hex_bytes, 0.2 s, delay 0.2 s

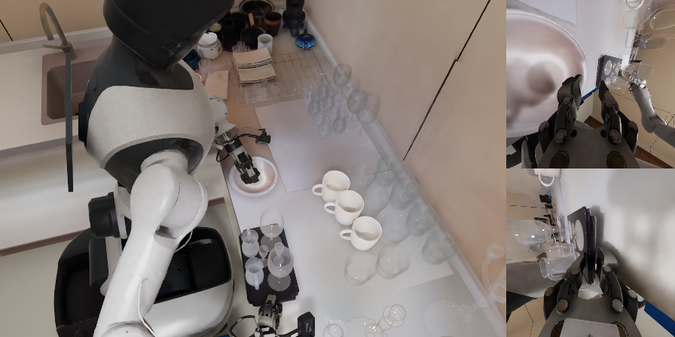R 53 1062 312, 19 45 87, 9 88 -48, 19. L 2 1016 685, 52 56 -65, 21 -82 -54, 28. Camera 1083, 0 81 58, 100 0 0

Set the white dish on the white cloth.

800800800800800800FFF8757196F980690D7C5C6B
